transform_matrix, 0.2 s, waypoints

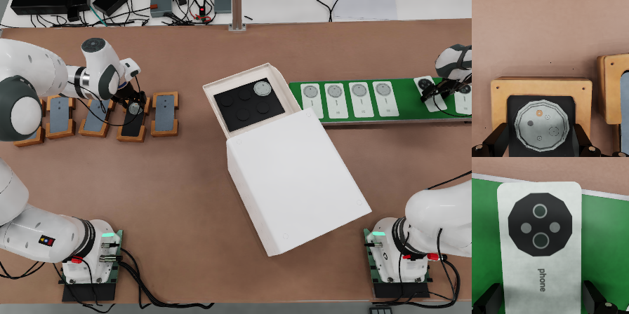R 539 -779 47, 0 0 -100, 18 -98 0, 84. L 527 436 42, 0 0 -100, -7 -100 0, 67. Camera -76 3 1047, 35 2 -94, -1 -100 -2
right matrix: 0.984 0.178 0.000 0.539 0.178 -0.984 0.002 -0.779 0.001 -0.002 -1.000 0.047; gripper: 0.084
left matrix: 0.998 -0.068 0.002 0.527 -0.068 -0.998 0.003 0.436 0.001 -0.003 -1.000 0.042; gripper: 0.067

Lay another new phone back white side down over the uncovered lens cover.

right matrix: 0.985 0.175 -0.001 0.539 0.175 -0.985 0.002 -0.778 0.000 -0.003 -1.000 0.047; gripper: 0.078
left matrix: 0.997 -0.080 0.000 0.527 -0.080 -0.997 0.005 0.436 -0.001 -0.005 -1.000 0.044
